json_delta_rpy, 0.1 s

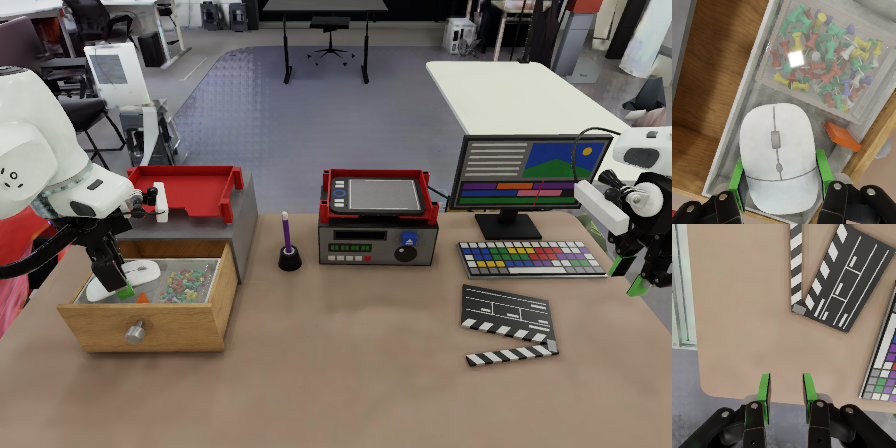R 370 -401 194, 0 1 -100, 99 14 0, 33. L 451 361 116, 4 -6 -100, -87 -49 -1, 60. Camera -9 15 598, 78 -1 -62, -1 -100 0

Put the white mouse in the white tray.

{"right": {"position": {"x": 0.2, "y": 17.1, "z": -20.6}, "rotation": {"roll": -0.1, "pitch": 0.1, "yaw": 0.0}, "grip": 0.39}, "left": {"position": {"x": 0.5, "y": -0.1, "z": -6.5}, "grip": 0.23}}
